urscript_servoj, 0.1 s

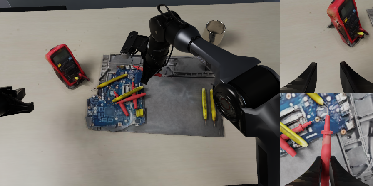R joints 35 126 -101 8 64 -38, 395 -53 76, 8 14 -99, 89 -45 1, 9. L joints 19 61 -34 -51 38 67, 286 311 166, 72 -14 -68, -19 -98 0, 29. Camera -18 -3 715, 46 -2 -89, -4 -100 0
servoj([0.6161, 2.2054, -1.7604, 0.1336, 1.1210, -0.6552]) # right
rq_move(231) # right
servoj([0.3295, 1.0604, -0.5929, -0.8841, 0.6632, 1.1632]) # left
rq_move(179) # left

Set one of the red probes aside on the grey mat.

servoj([0.5423, 2.1997, -1.7320, 0.1740, 1.1284, -0.9558]) # right
rq_move(252) # right
rq_move(178) # left
